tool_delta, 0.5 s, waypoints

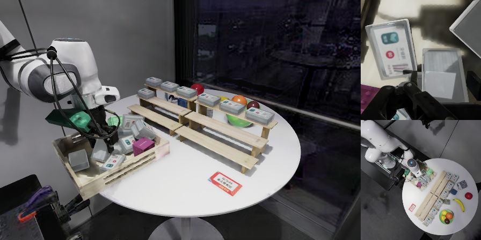R -266 409 546, 1 100 5, -92 -1 38, 64. Camera 453, -1 49 87, 100 1 0

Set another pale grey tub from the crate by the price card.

R501500498500500500501
